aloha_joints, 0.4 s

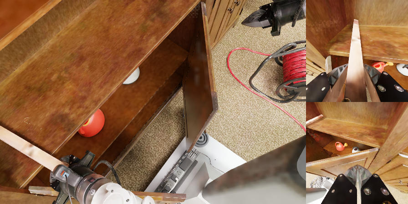R joints 79 -30 -159 -121 78 -43 1, 272 -374 69, 70 31 -65, 41 -91 0, 0. L joints 82 -25 -33 -113 -72 -7 50, 445 294 -9, 81 14 -57, 16 -99 -1, 32. Camera 179 217 702, 24 -30 -92, -79 -62 0
[1.429, -0.429, -0.584, -1.975, -1.250, -0.115, 0.875, 0.37, 1.386, -0.521, -2.769, -2.111, 1.354, -0.745, 0.013, 0.00]

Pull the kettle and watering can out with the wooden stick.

[1.483, -0.304, -0.557, -2.170, -1.207, -0.128, 0.842, 0.00, 1.386, -0.521, -2.769, -2.111, 1.354, -0.745, 0.013, 0.00]
